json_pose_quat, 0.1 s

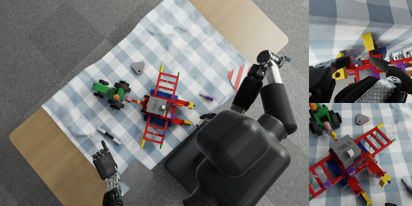R 158 -54 59, 71 34 -62, -31 94 16, 33, tips 16 23 145, -1 80 140, -2 40 81, -17 39 79, -33 39 78. L 382 325 144, 64 -29 -71, 56 -45 69, 44, tips 6 19 147, 22 86 138, 14 40 79, 28 40 75, 44 41 72. Camera 292 112 1104, 7 -7 -99, -70 -72 0
{"right": {"position": [0.158, -0.054, 0.059], "rotation": [0.414, -0.109, 0.893, 0.141], "gripper": 0.033, "thumb": [0.016, 0.023, 0.145], "index": [-0.001, 0.080, 0.140], "middle": [-0.002, 0.040, 0.081], "ring": [-0.017, 0.039, 0.079], "little": [-0.033, 0.039, 0.078]}, "left": {"position": [0.382, 0.325, 0.144], "rotation": [0.301, 0.819, 0.430, 0.232], "gripper": 0.044, "thumb": [0.006, 0.019, 0.147], "index": [0.022, 0.086, 0.138], "middle": [0.014, 0.040, 0.079], "ring": [0.028, 0.040, 0.075], "little": [0.044, 0.041, 0.072]}}

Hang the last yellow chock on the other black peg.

{"right": {"position": [0.157, -0.050, 0.054], "rotation": [0.422, -0.124, 0.887, 0.140], "gripper": 0.042, "thumb": [0.016, 0.022, 0.146]}, "left": {"rotation": [0.300, 0.819, 0.430, 0.232], "gripper": 0.048, "thumb": [0.006, 0.020, 0.147]}}
